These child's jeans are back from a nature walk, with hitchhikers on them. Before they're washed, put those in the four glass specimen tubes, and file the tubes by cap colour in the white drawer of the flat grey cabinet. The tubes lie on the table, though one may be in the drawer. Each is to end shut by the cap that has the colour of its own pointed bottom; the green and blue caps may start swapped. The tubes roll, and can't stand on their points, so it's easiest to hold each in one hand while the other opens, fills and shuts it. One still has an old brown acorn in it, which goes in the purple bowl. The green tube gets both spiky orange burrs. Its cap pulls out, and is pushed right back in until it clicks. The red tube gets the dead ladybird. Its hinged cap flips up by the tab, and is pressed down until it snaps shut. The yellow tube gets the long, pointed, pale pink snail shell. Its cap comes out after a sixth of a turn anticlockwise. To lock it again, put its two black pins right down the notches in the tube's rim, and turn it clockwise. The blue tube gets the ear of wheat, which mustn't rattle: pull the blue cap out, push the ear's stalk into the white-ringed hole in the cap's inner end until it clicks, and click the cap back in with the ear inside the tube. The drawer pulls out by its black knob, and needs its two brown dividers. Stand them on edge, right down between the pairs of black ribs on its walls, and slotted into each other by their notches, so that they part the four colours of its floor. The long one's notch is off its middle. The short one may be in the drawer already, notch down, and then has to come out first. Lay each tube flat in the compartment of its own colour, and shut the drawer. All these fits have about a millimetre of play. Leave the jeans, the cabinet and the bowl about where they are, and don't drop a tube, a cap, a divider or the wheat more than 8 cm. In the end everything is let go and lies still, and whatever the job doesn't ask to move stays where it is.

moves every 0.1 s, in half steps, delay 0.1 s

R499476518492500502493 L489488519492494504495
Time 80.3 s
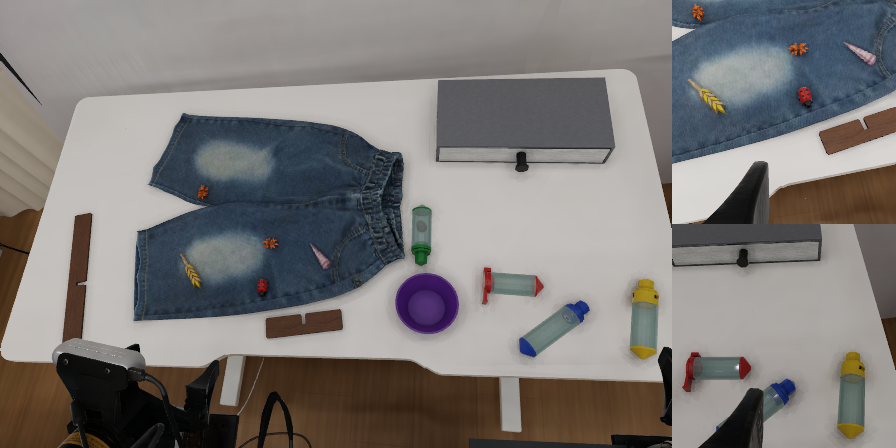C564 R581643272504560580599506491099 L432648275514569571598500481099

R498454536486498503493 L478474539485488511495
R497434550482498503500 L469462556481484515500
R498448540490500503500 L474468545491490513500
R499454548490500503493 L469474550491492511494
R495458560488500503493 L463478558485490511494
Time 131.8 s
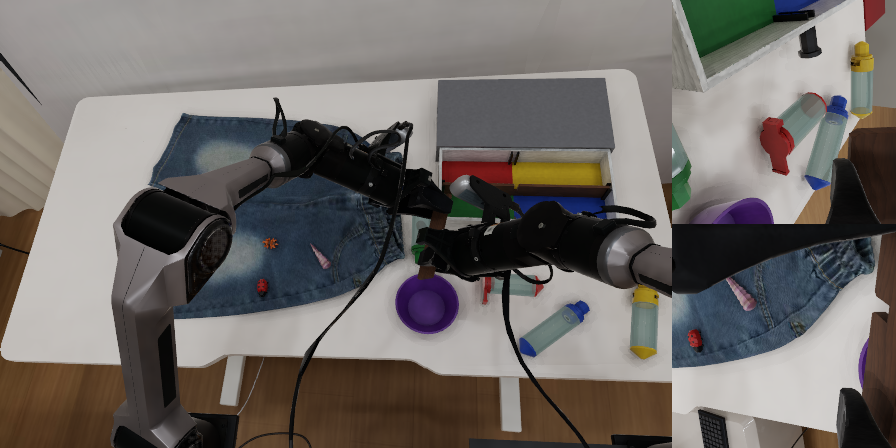C564 R512679315446582519580558481022 L517678335579558481555419480035

R500500500500502500478
R500500500500502500478
R500500500500502500491
hold
hold
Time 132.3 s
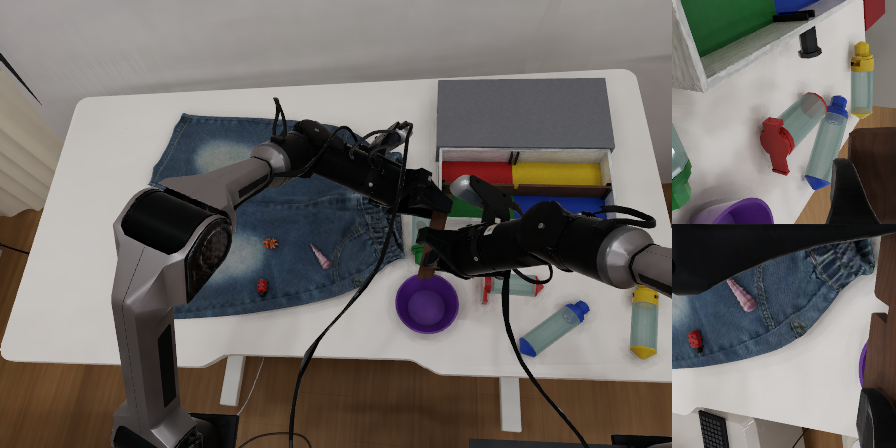C564 R512679315446582520579558480004 L517678335579558482555419480035

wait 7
L500500500500500500520
L502500500500500500520
L502500500500500500516
hold
hold
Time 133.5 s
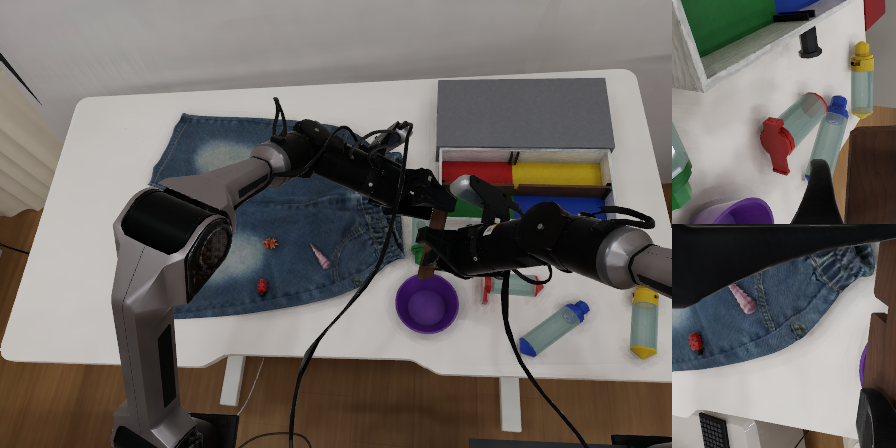C564 R512679315446582520579558480004 L517678335579558482555419480053

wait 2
L466476506
L433454514
L440460511
L460480506
L486500495
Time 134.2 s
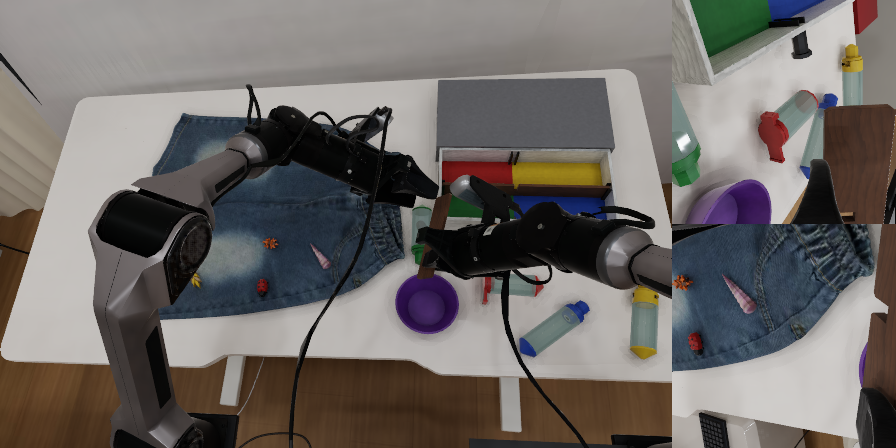C564 R512679315446582520579557480004 L509671339580558483554419479053

L495506488
L495506490
L495506490
L498504494
L498500496
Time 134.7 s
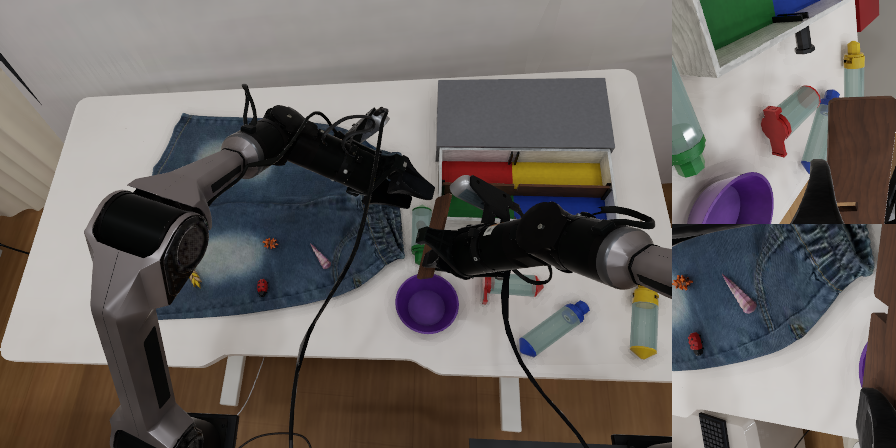C564 R512679315446582520579557480004 L509672338579558482555419480053

hold
hold
hold
hold
R507504520498492494497 L470500500504492508500
R512508539495484488497 L440500499507486514500
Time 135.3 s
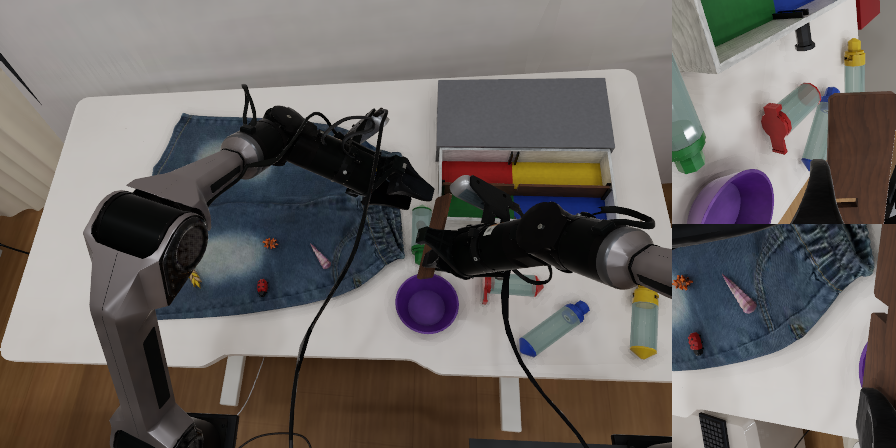C564 R512679316446582519580557481004 L507671336579559482556420480053

R517512553495478482497 L418500506511482519500
R531518558495480478497 L408504511513478523500
R543524556493482474497 L406506507513478523500
R551526555493484474497 L406508501513478523500
R561526555493488472497 L408508497513478523500
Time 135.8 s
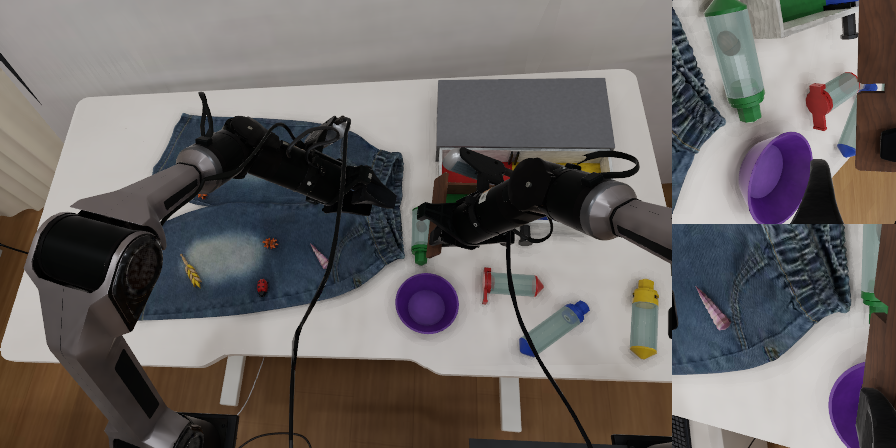C564 R517681326455589510588546490004 L491670334572570494568429482053

R567526553494490470497 L408508495513478523500
R571526552494492470497 L407508493513478523500
R575524550494494470497 L409512487513480523500
R579522548494498470497 L409512485513480523500
R580522546494500470497 L411512483513480523500
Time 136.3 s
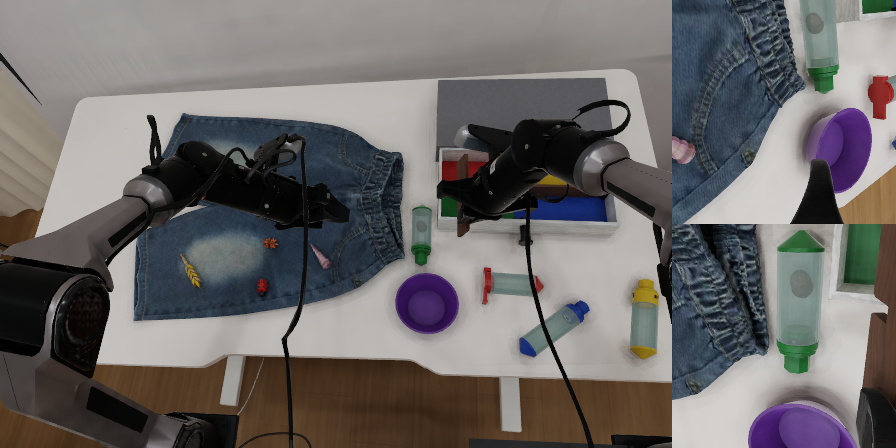C564 R529686336472596504596528494004 L473671329560579507579441485053

R582518544494502470497 L413514479513480523500
R582516544494502468497 L413516477513480523500
R580514540494502470497 L419516476513480523500
R560512529497502478497 L439512487511484517500
R545518522497504484497 L449510491511486513500
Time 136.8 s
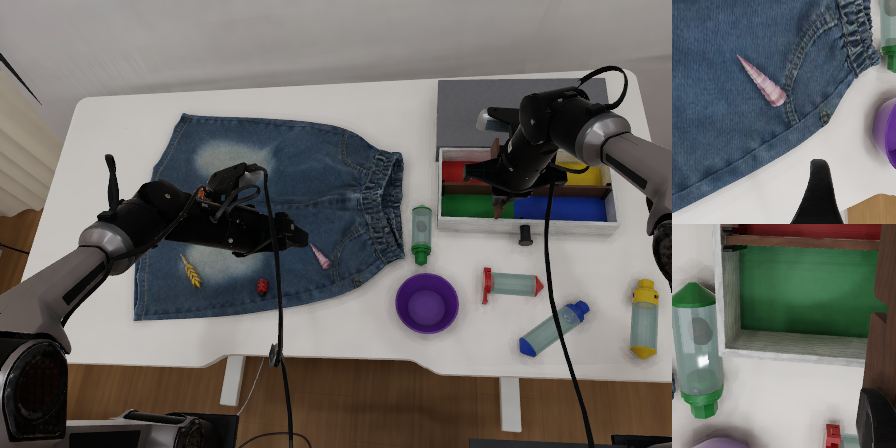C564 R544688344490599501599510493004 L458673321547586518588454490053

R535524516497504488497 L456508492509488512500
R531526514499504490497 L458508492509490512500
R529524515500502492497 L464508494509492512500
R525520515500502492497 L468508498509492510500
R521518513500502494497 L472506499507492510500
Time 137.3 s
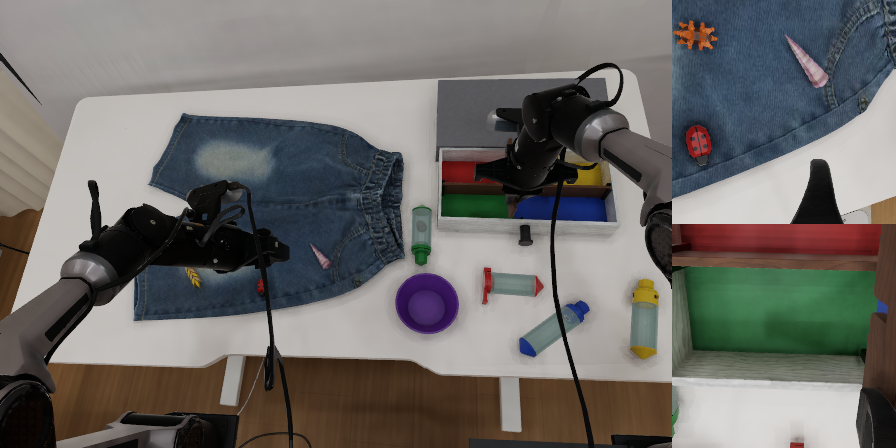C564 R548692345496600499600504492005 L451674317542588523591459492053

R519516513502502494497 L474506501506492508500
R517514513502502494497 L476504503506492508500
R517514515502502494497 L476504503506492508500
R517514517502502494497 L476504503506492506500
R515510515 L480504507504494506500
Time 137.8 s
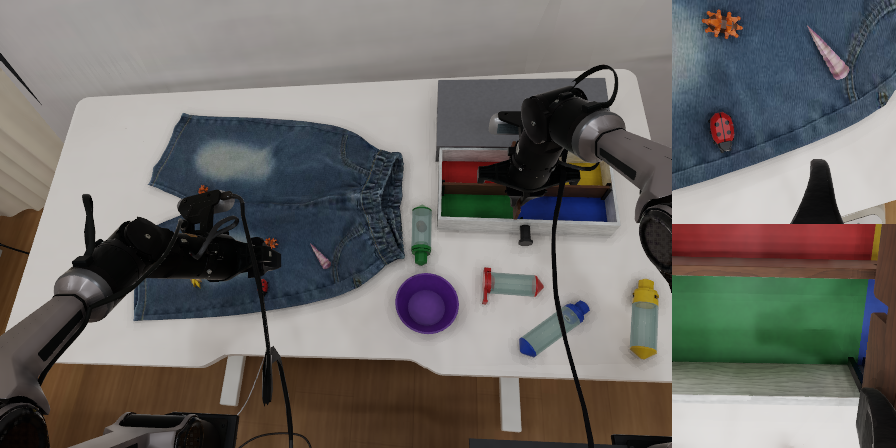C564 R550695346499600498600501492004 L448675315538589525593463494053

R513506513 L486502509504494504500
R511504511 L491502513504496504500
R509502512 L491500513504496502500
R509502512 L493500510504496502500
R506502508 L493502510504496502500
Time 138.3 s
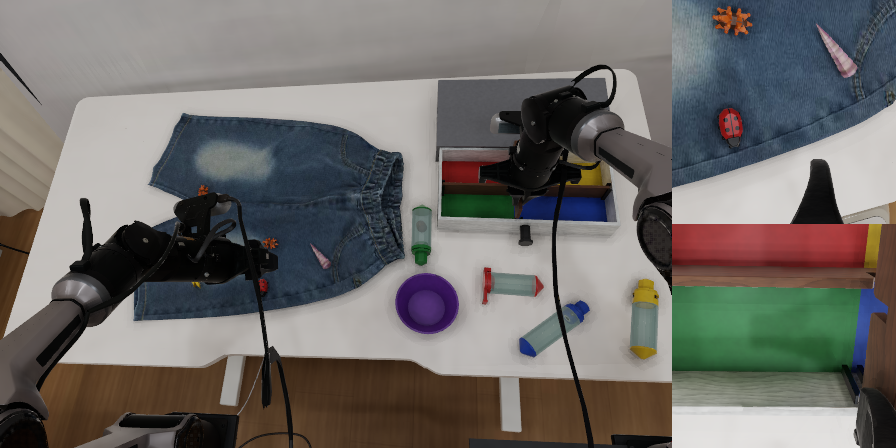C564 R551695347500600499600500492004 L447675315537589526593463494053

R504502504 L495502510
L496500506
hold
hold
hold
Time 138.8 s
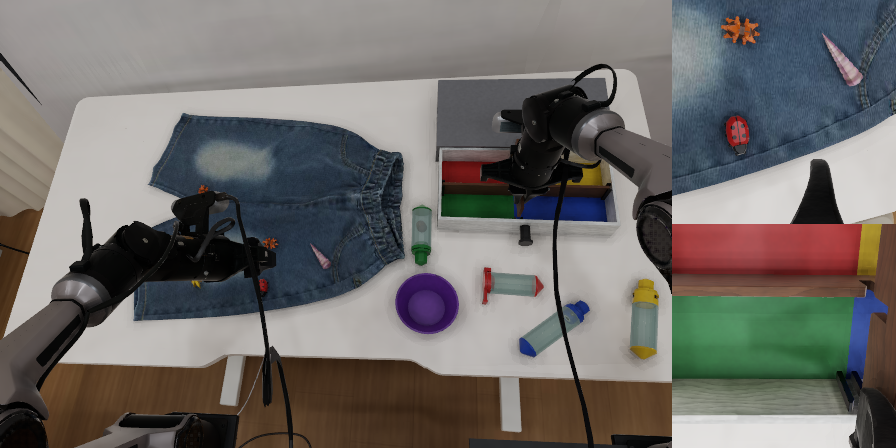C564 R552696347500600499600500491004 L447675316536589528593464495053

hold
R502504502
R504508502502500502497
R504510502
R502512500
R500512494
R500512492
R500510492
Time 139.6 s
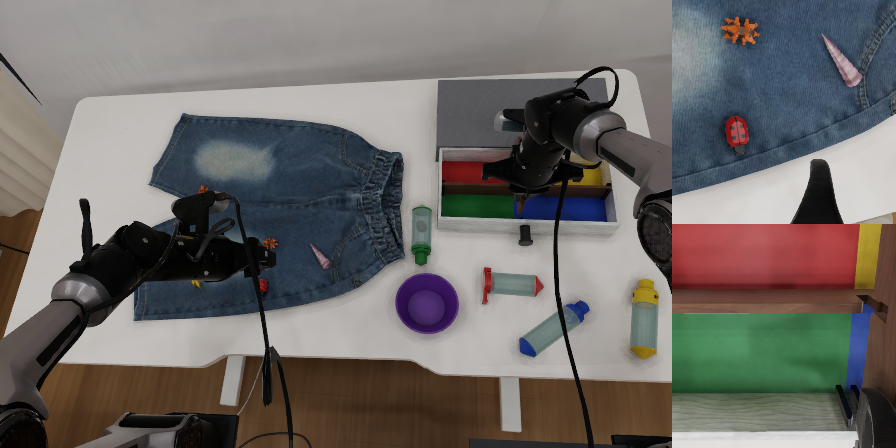C564 R552697349499600501600501490004 L447675316536589528593464495053

R500510492
R500512492
R500512492
R500510492
R500508492
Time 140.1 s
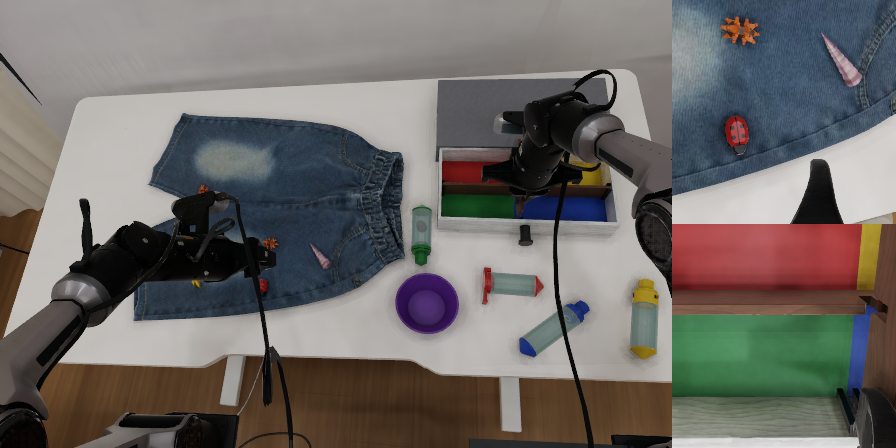C564 R552698349499600502600501490004 L447675316536589528593464495053

R500506494
R500506492
R500506492
R500504494
R500504494
R500504494
R500504494
R500504494
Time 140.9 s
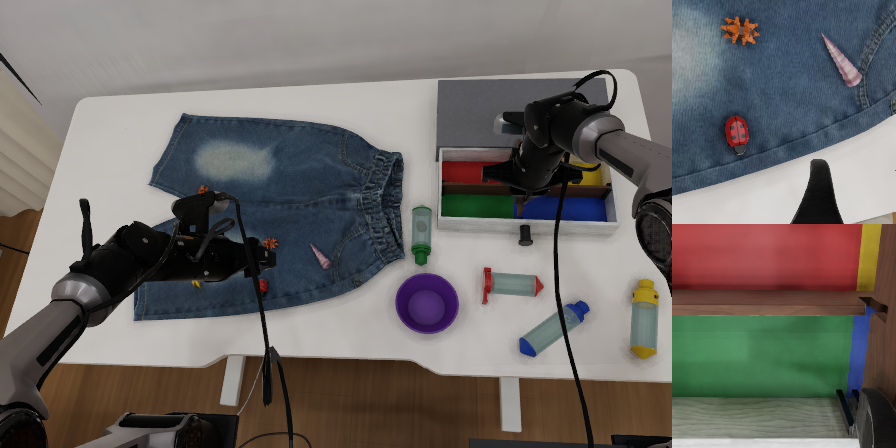C564 R553698349499600502600501491004 L447675316536589528593464495053

R500504494
R498502496
R500502496
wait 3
R498514498
R498526498
R498534498
R498540496
R500538496
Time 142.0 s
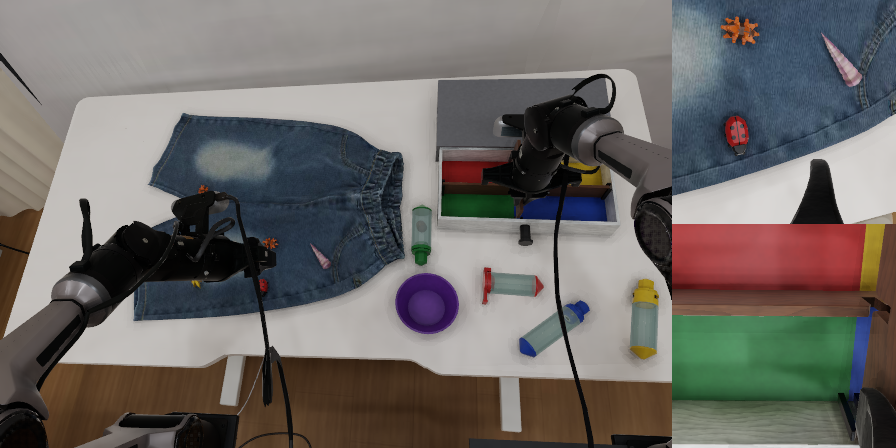C564 R552701348499600502600501491005 L447675316536589528593464495053

R500528496
R500524498
R500524498
R500524498
R500526498
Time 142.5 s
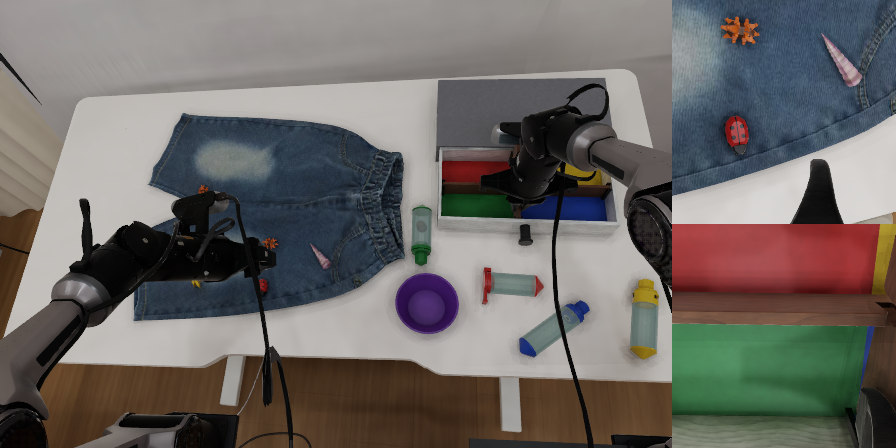C564 R552705348499600502600501492005 L447675316536589528593464495053

R500522498
R500516498
R500514496
R500514496
R500514496
R500514496
R500514496
R500514496
R502514496
R502514496
R500514496
R500514496
R500514496
R500514496
R500482496
R500450496
R500424498
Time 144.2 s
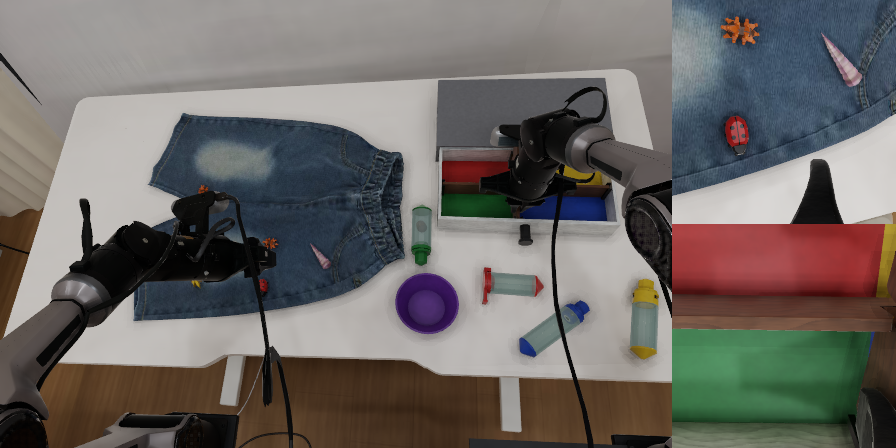C564 R552705348499600501600501492004 L447675316536589528593464495053

R498396500
R498414502
R498446508
R499468514506502500497
R499478516508502502497
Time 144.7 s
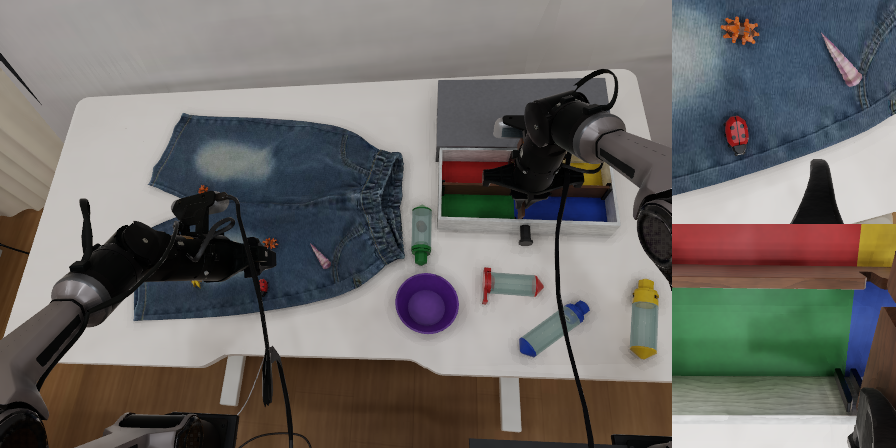C564 R552698346500600497600500491004 L447675316536589528593464495053

R499484518508502502497
R499484518508500502497
R499482516508502500497
R499482516506502500497
R499482516506502502497
R499482516506502502497
R499482516508502502497
R499482516508502500497
R499484514506502500497
R499484512
R500488508
R500492504
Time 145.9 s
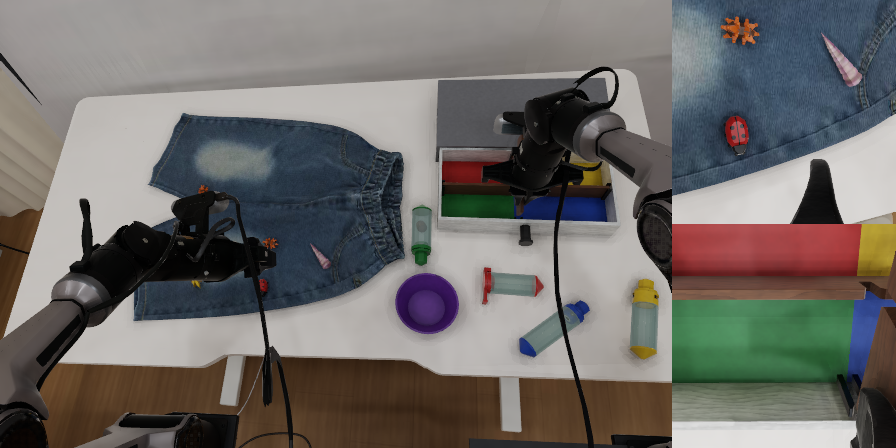C564 R552696348499600499600501490004 L447675316536589528593464495053

R502496502
hold
hold
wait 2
R498498494488498503497
R497496490476498503497
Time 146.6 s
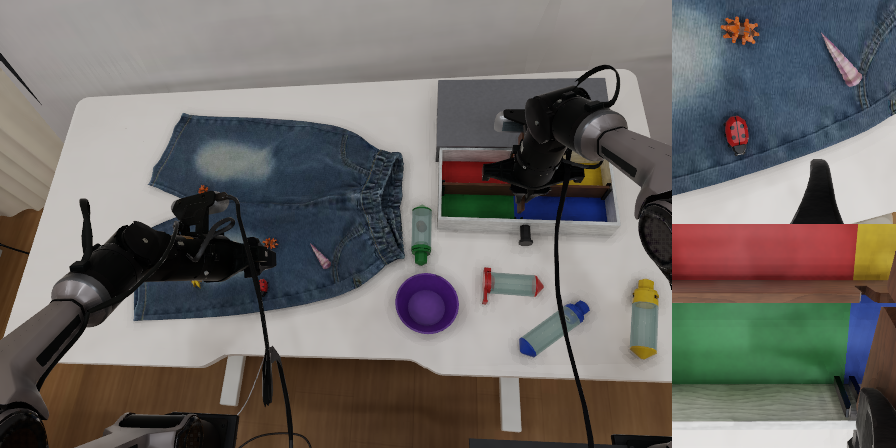C564 R552695349499600499600501491004 L447675316536589528593464495053

R499500486470498504497
R501510480466500504497
R503516482472500503497
R501518486480500503497
R501516490488500503497
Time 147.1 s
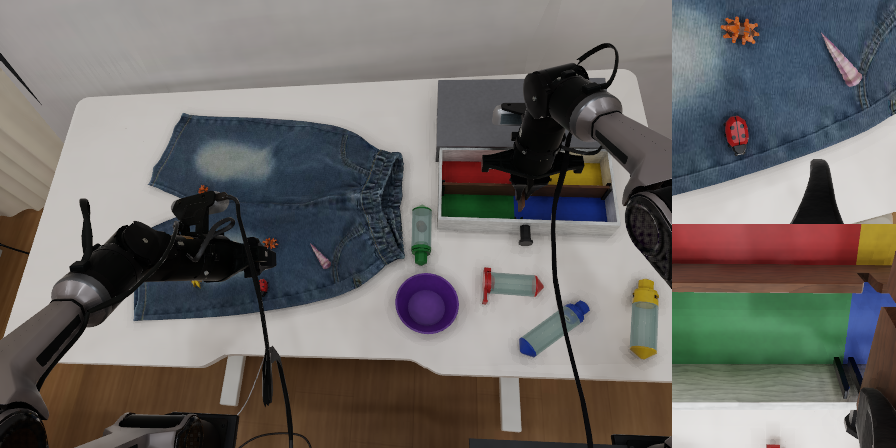C564 R552694348498599485600500491004 L447675316536589528593464495053

R500514492492500502497
R500512492494500502497
R502512492494500502497
R502512492494500502497
R502512492494500502497
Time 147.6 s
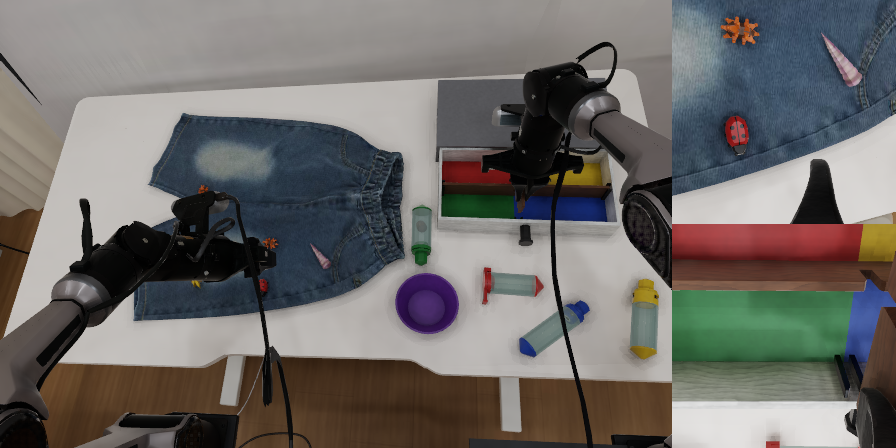C564 R552695348498599484600500491004 L447675316536589528593464495053

R500510492
R500506494
R500504496
hold
hold
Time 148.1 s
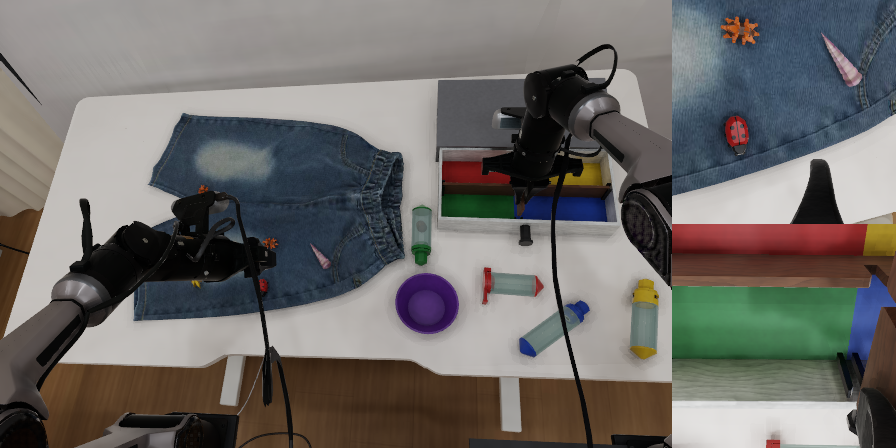C564 R552696347497598482600501491004 L447675316536589528593464495053

R502504496
R502506494498500498497
R502508496
R500508498
R500510500498502498497
R500510500
R500510502498502500497
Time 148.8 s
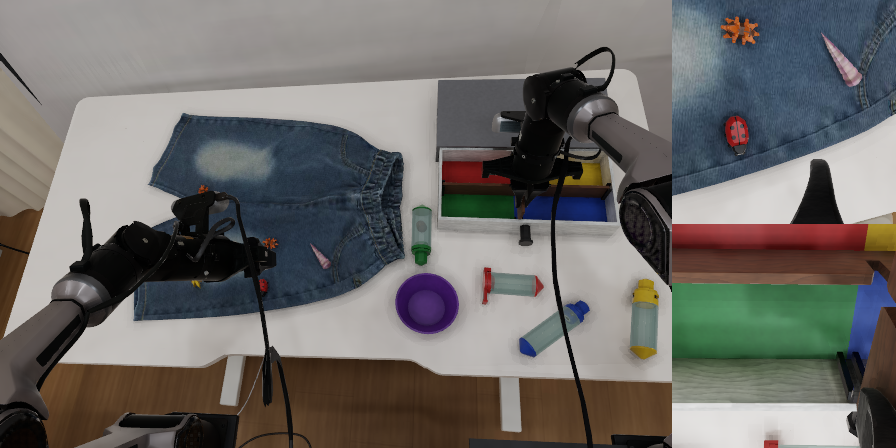C564 R552697346498598480600501491004 L447675316536589528593464495053

R500510504
R500510502
R500508500
R498506500
R500506500
R500506500
R500506498
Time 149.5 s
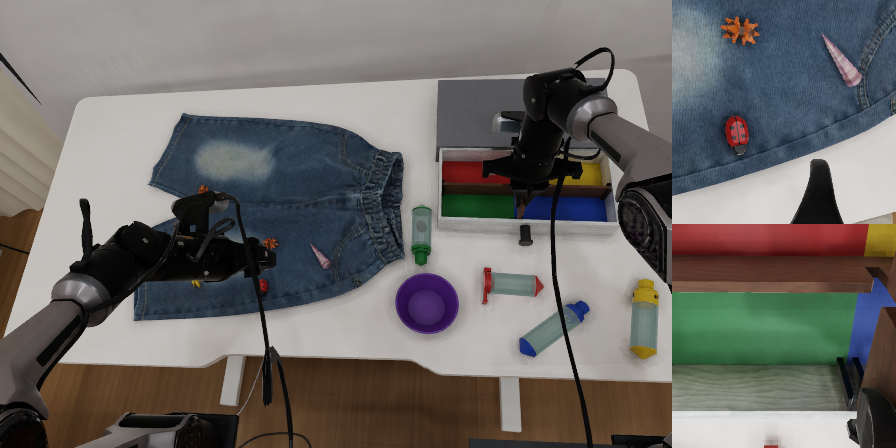C564 R552698347497598480600501491004 L447675316536589528593464495053

R500504498
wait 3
R498502498498500500497
R498504498
R498506498496500500497
R498506498
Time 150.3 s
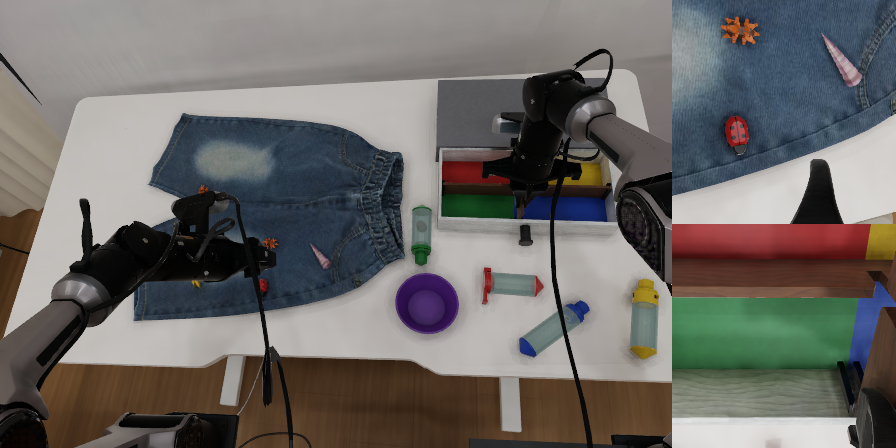C564 R552700347498598480600501491004 L447675316536589528593464495053

R498506498
R498504498
R500504498496498500497
R500506498
R498506498
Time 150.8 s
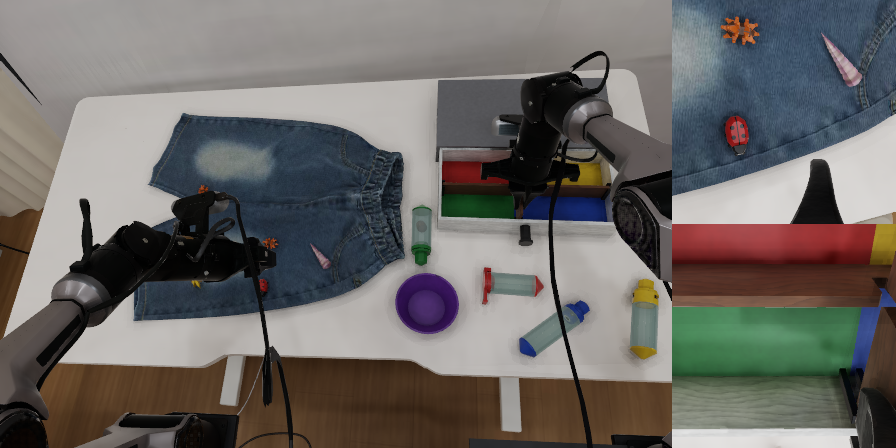C564 R552701347498598479600500491004 L447675316536589528593464495053

R498504498496500500497
hold
hold
R500496498
R500496498
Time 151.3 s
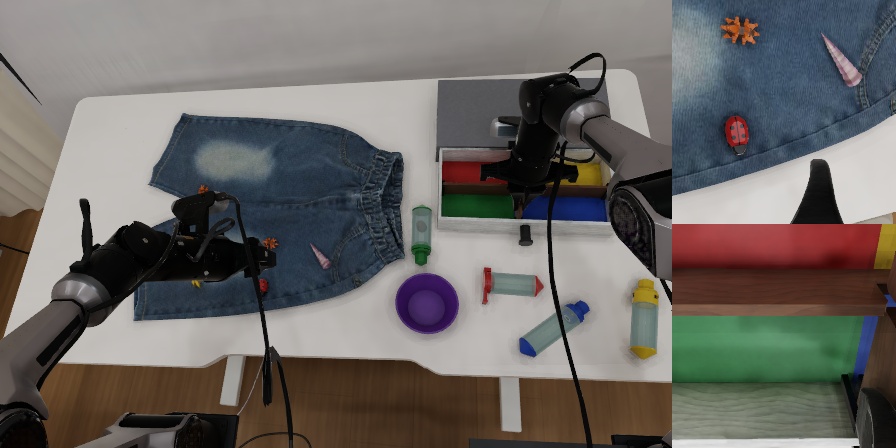C564 R552702347498597478600500491004 L447675316536589528593464495053

R500496498
R500496498
hold
hold
R500500498
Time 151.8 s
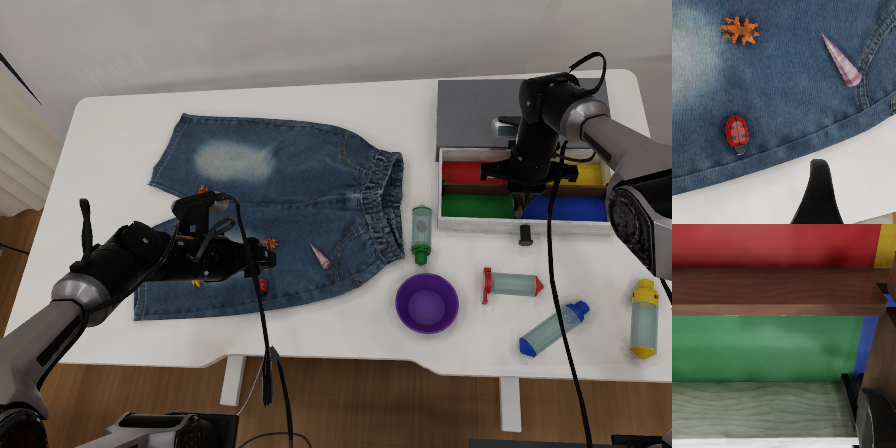C564 R552702347498597477600500490004 L447675316536589528593464495053

R500504498496498500497
R498508498
R500510498
R500514498
R500516498498500500497
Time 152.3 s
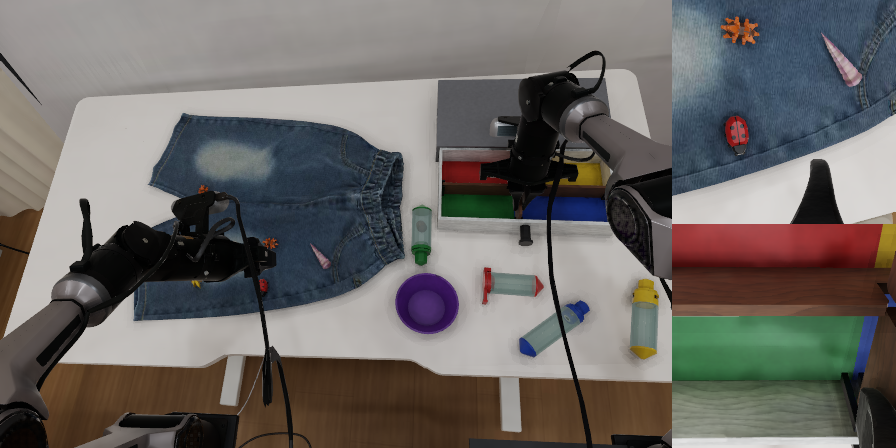C564 R552702347498597476600500491004 L447675316536589528593464495053

R500522500496500500497
R500526500
R500522498
R500520498
R500524498498498500497
